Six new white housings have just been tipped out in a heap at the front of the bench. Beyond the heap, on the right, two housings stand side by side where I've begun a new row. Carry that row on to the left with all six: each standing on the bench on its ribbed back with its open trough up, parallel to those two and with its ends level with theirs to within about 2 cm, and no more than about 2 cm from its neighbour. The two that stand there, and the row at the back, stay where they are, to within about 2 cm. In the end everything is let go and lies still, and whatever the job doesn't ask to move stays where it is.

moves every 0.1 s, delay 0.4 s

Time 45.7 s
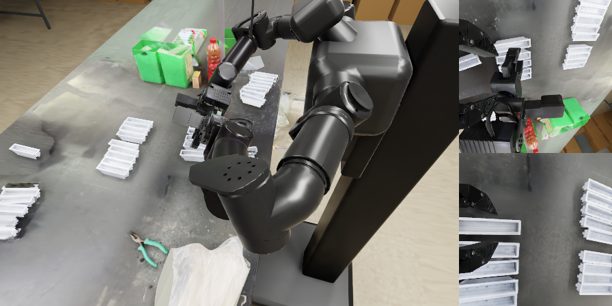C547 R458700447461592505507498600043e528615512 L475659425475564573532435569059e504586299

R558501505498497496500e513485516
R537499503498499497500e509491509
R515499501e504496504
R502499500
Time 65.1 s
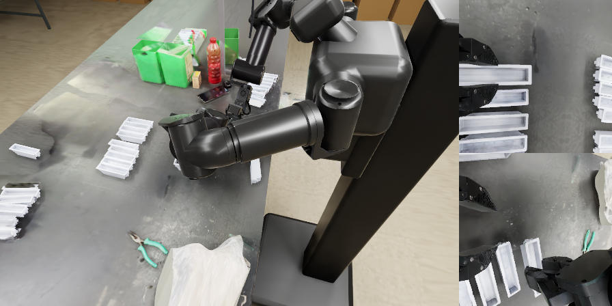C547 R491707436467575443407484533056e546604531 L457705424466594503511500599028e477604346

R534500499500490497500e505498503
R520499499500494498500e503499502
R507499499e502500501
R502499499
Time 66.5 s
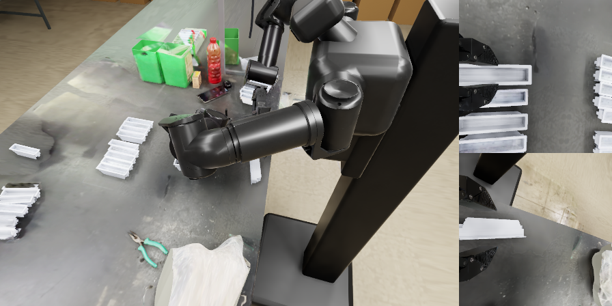C547 R523711433495576435400493499059e551603534 L457706424466594504510500599028e477604347

R499515499 L501516499
R499511499 L501512499
R499508499 L501509498
R499507499 L500508499
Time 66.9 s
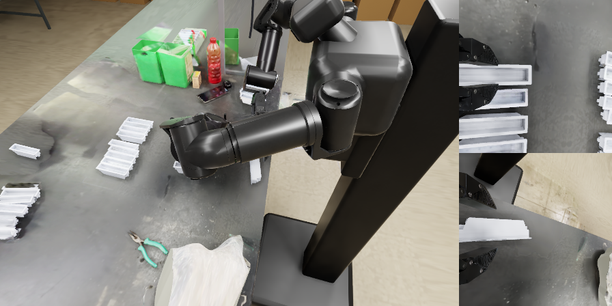C547 R523715433496576435400494499062e549605532 L456710424466594504511500599028e477606348

R499505499500500500470 L500506499500500500514
R499503500500500500470 L500504499500500500505
R499501500500500501476 L500502499
R499500500500500500490
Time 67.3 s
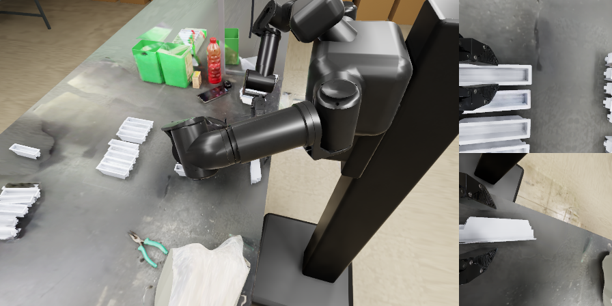C547 R523720433496576435400494499062e548608531 L456715424466594504511500599028e477609349

R499500499500500500494
R500500499500500500494
R499488500500500500494 L500489500
R499476500500500500504 L500476500
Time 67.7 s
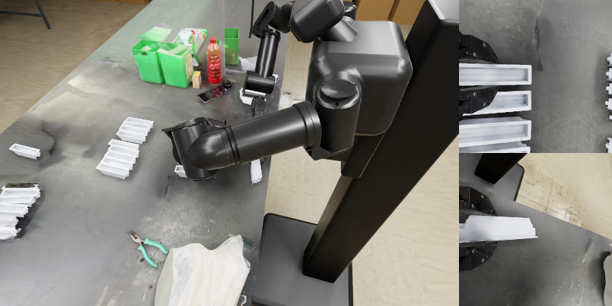C547 R523721433496576436400494498039e547609530 L456716424466594504511500599034e477609350

R490471501498494506500 L504470502505505498507
R481473502496489512500 L509470504510510496507
R475475504495487514500 L512472500510511495522
R474477506496487514500 L512472501511510495519
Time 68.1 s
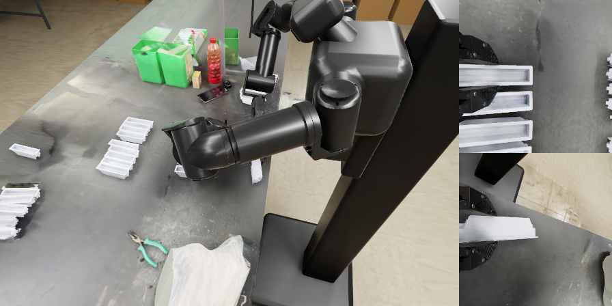C547 R523720433497576436400494498039e547608530 L457716424466594503511500599033e477609349

R472478506496488514500 L513472502511510494514
R472477505495487514500 L513473501511510494505
R472478505496487514500 L512472502511511495500
R472478505496487514500 L513472501511511495500
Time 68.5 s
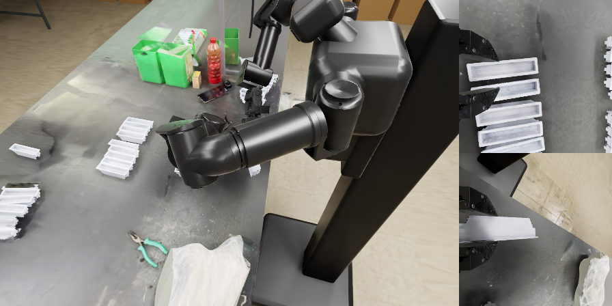C547 R518709433496572431403481486039e549603533 L462706425473595517523490597043e478602339

R472478504496487514500 L513472502511510496500
R471478505496487514500 L513473501510510496500
R472477503495487514500 L514474502510511495500
R471477504495487515500 L512473502511511495500
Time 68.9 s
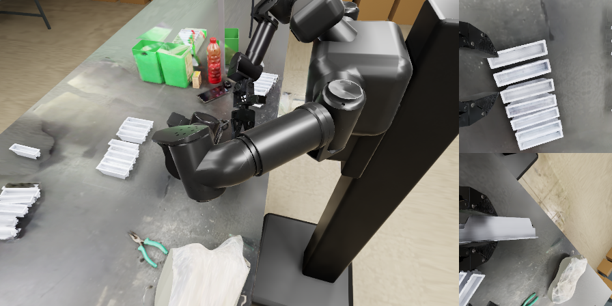C547 R507699435496566425415459468039e547600532 L471695427489592537538470587056e482595327

R472478504495487514500 L511473502511510495500
R472478503496487514500 L512474502511510495500
R473478502496487514500 L513474502511511495500
R473477502495487514500 L513475501510511495500
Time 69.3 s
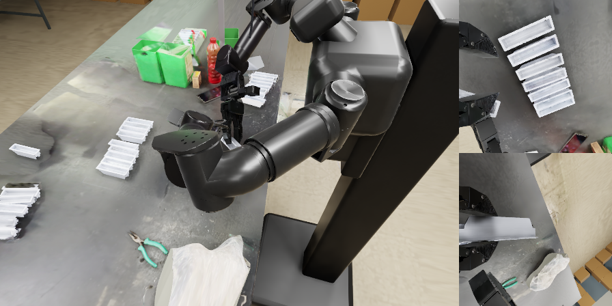C547 R497690436499560420432441456039e542599529 L479685428504586551549453574056e486592319

R482487501497493508500 L505484501506505498500
R492495499 L498494501
R500500499 L498498500
hold
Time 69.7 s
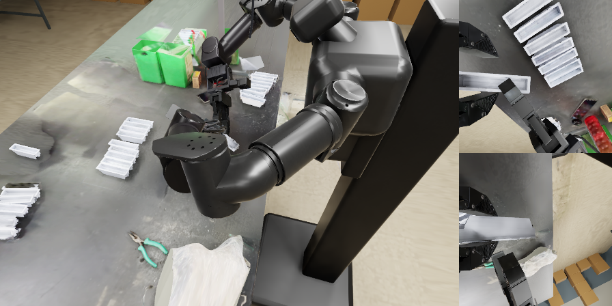C547 R488681438504555417455426449039e535599524 L486675428521576562555438557056e488590315

hold
hold
hold
hold
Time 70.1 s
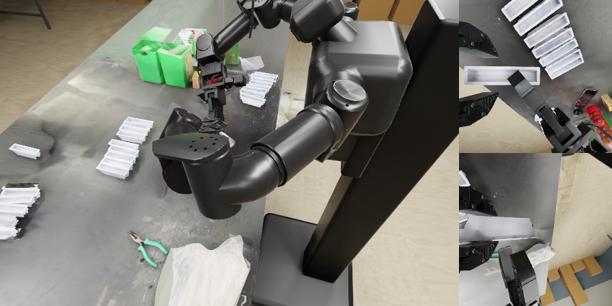C547 R484679438504554416461424449039e532599521 L487672429523573564555436553056e489589314

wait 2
R500499500 L501502501
R499497499 L502503501
R499497498 L503503501500499500500
R499497498 L504504501
R499497498 L504504501500498499500
R498496498 L503505501
R498496498 L504505501
R498496498 L504505501
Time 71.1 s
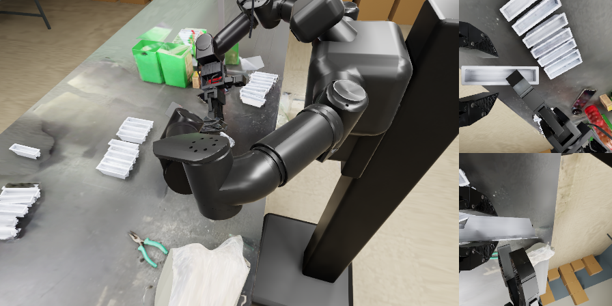C547 R484678437504554416460424449039e532599521 L487672429522573564556436553056e489590314

R498497498 L504505501
R498497498 L503505501500500499487
R498498498 L503505501500500499487
R499498499 L502504501500500500468
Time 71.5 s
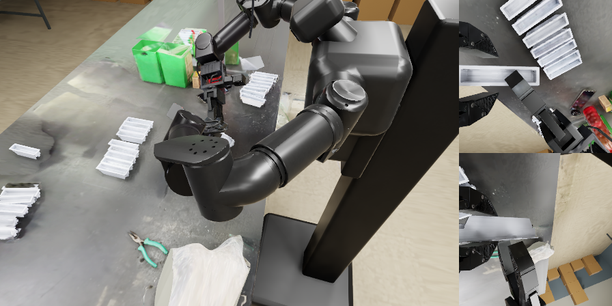C547 R483677437504554416460424449039e532599521 L487673430521573565554436554056e489591314

L502503500499500500474
L502502500499501499482
L501502499500501499493
L501502499500500500494
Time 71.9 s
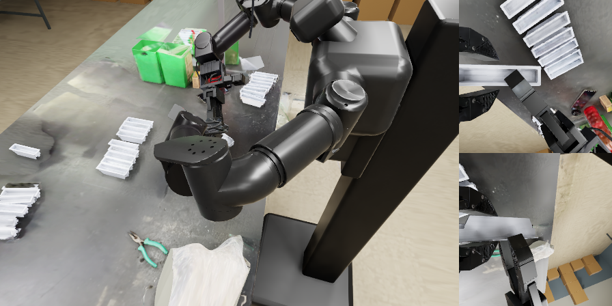C547 R483676436504554416460424449039e531598521 L488674430521573565554436554044e489591314

L501502499499499500494
L501502499499500499504
L501502499
hold
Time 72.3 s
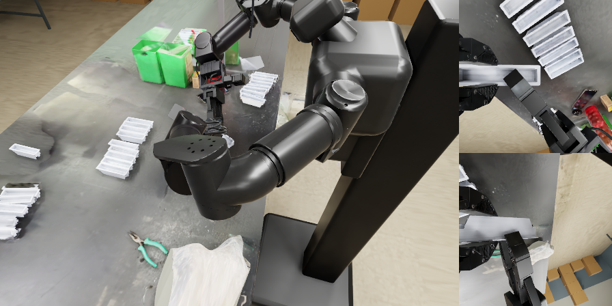C547 R483676436505554416460424449039e531598521 L488674431522573565555436554028e488591315

hold
hold
R499499500500500500522
R500499500500500500522
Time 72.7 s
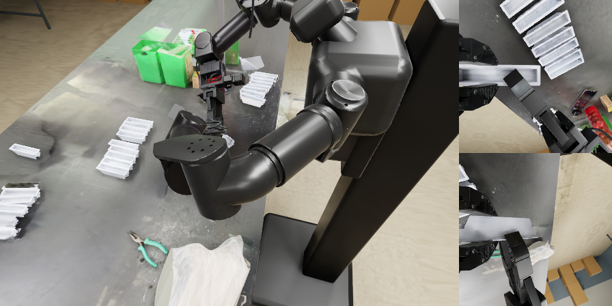C547 R483676436505554416460424449039e531598521 L488674431522573565554436554028e488591315

R500499500500500500518
R501501501500500500508 L499498502
R508493507 L499498502
R515485514 L499498501
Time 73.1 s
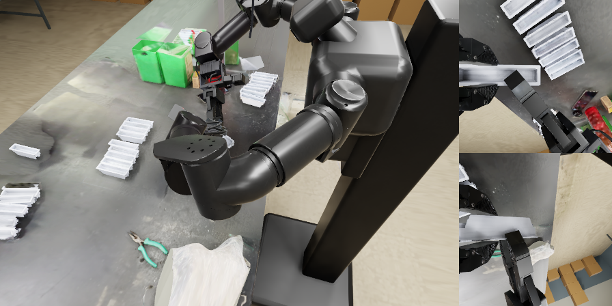C547 R483675436504554416460424449047e531598521 L488675430522573564554436554028e488591315

R514479516 L499498501
R512477513
R507486507
R503496502
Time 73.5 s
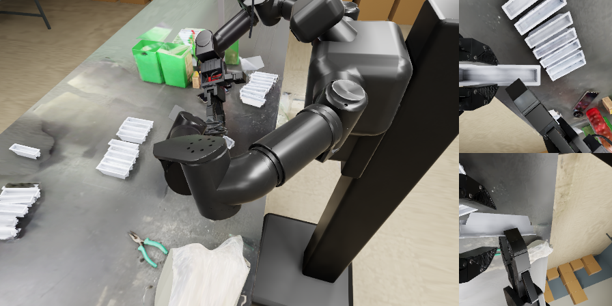C547 R485673437504553416461423449060e533596523 L489675430522574564554436555028e488591315

hold
hold
hold
hold
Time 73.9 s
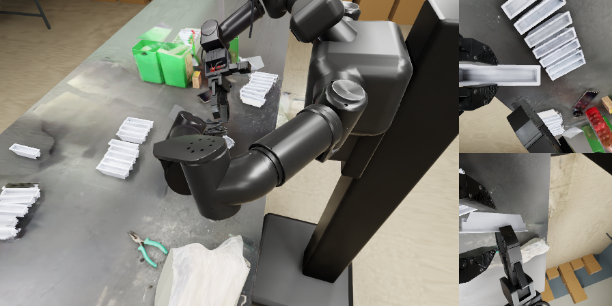C547 R488666441504553416461423450060e539592528 L488675430522573564554436554028e488591315

hold
L497502501499498501500e500500501
L489510504496495503500e496501505
L479520505492491504500e491501513
L472531503488486505500e487501520
L467538497483483506500e485502525
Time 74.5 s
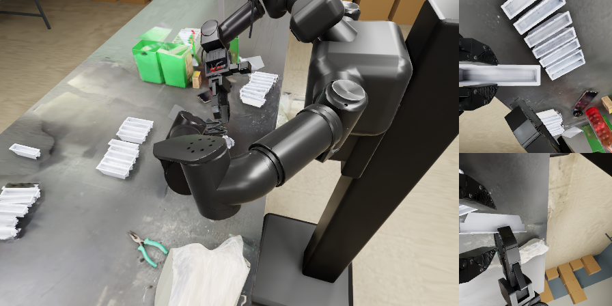C547 R489666441504554416461423449060e539592528 L488675430522573564554436554028e488591315

L467542489479482506500e484502529
L469541480477481506500e485503531
L475539471476480505500e487503531
L481533466477482504500e489503529
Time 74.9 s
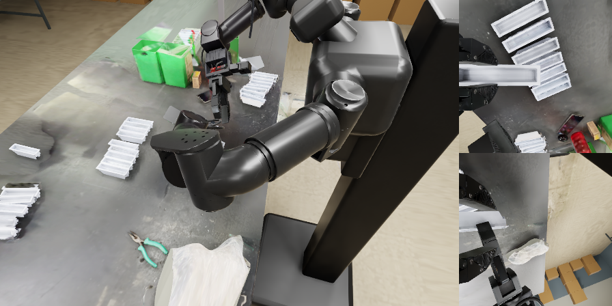C547 R489666441504554416461423449060e539592528 L478682432508581559549446568028e485591319

L488526466479485504500e491503526
L493518471483488503500e494502521
L499511481489493501500e496502513
L500506492496498500500e498501505
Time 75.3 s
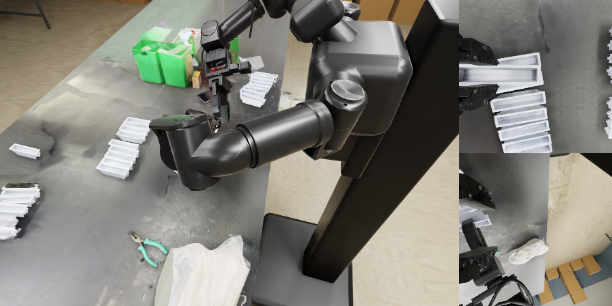C547 R489666441504554416461423449060e539592528 L463698422485596525526479594028e479592332

L501503498
L501502498
L501501498
L501501498
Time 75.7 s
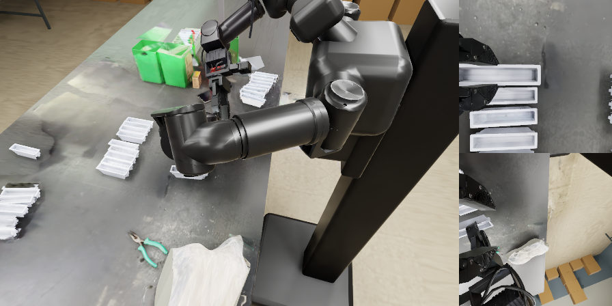C547 R489666441504554416461423449060e539592528 L459704413479598503512499599028e477593339

L501501498
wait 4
L499506500
L498512501
L498516501
L499517501
L499511501
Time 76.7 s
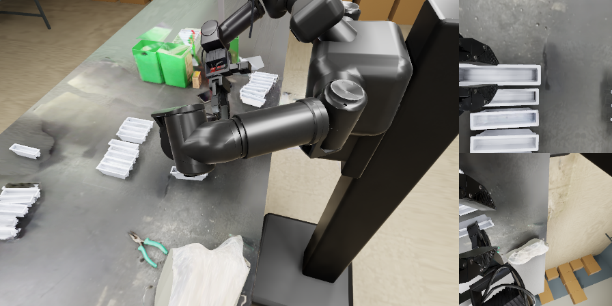C547 R489666441504554416461423449060e539592528 L460705412480598503512500599028e477593340

L500511500
L500513501
L501516500
L501511500
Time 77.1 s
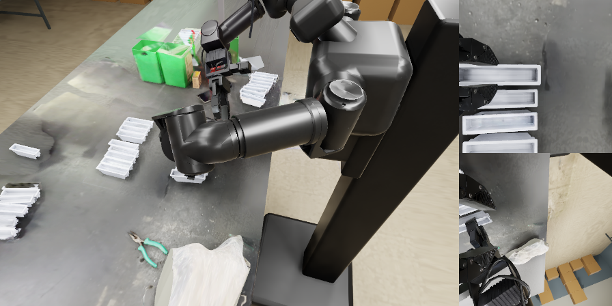C547 R489666441504554416461423449060e539592528 L459710413479598503512500599028e477595342

L501508500
L500508500
L501507500500500500514
L501504500500500500505
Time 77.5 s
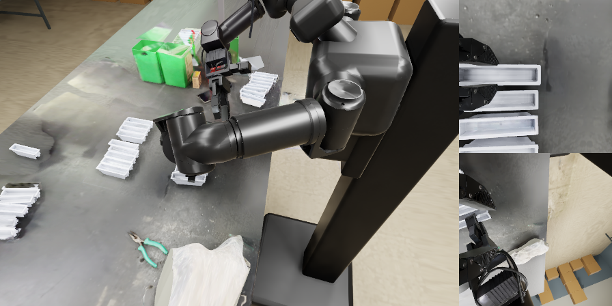C547 R489666441504554416461423449060e539592528 L458715413480598503512500599028e476598343

hold
hold
L500489500
L500477500
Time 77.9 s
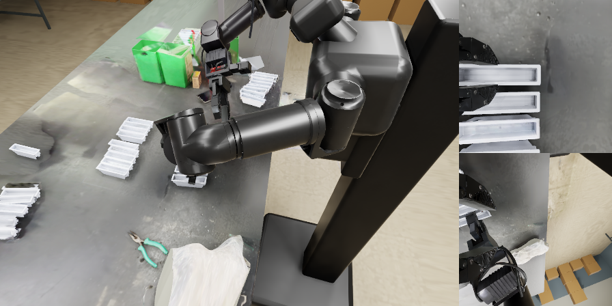C547 R489666441504554416461423449060e539592528 L459717412480598503511500599030e476599344

L501462496500500500509
L502453492500499501509
L504450489501499501522
L505450487502500501517
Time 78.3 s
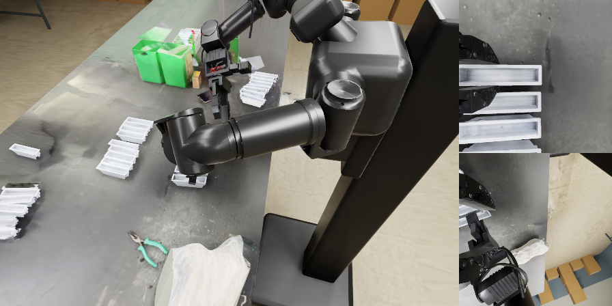C547 R489666441504554416461423449060e539592528 L459715412480598502512500599033e477598343

L505451485501500501512
L505451485501500501505
L502469493
L498487499
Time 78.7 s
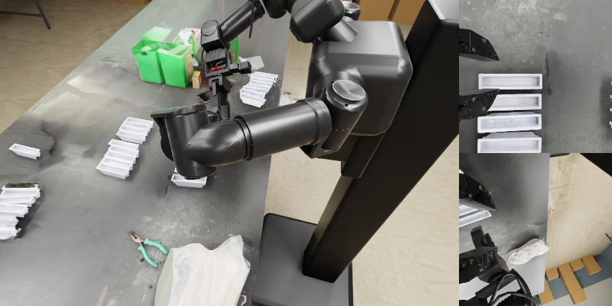C547 R489666441504554416461423449060e539592528 L461701409480598501511501599044e478590336

L499497501
hold
hold
hold
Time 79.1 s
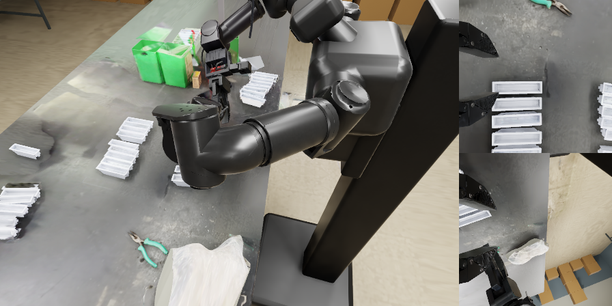C547 R489666441504554416461423449060e539592528 L464684403479598502512500599056e483582325

hold
hold
hold
hold
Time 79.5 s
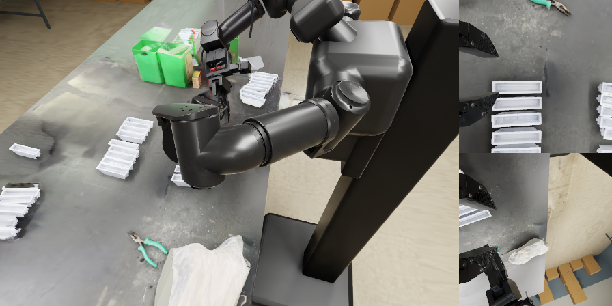C547 R489666441504554416461423449060e539592528 L464684403479598502512500599056e483582325

hold
hold
hold
hold
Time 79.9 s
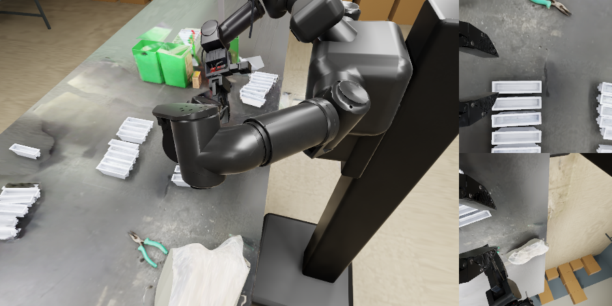C547 R489666441504554416461423449060e539592528 L464684403479598502512500599056e483582325

hold
hold
hold
hold
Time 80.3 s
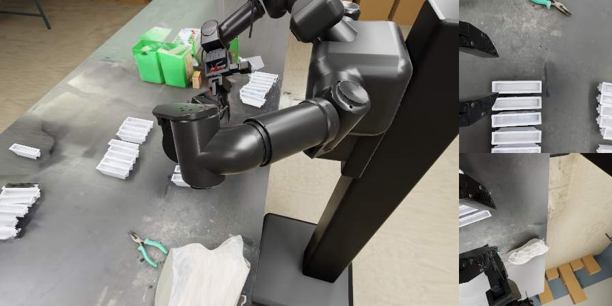C547 R489666441504554416461423449060e539592528 L464684403479598502512500599056e483582325

done
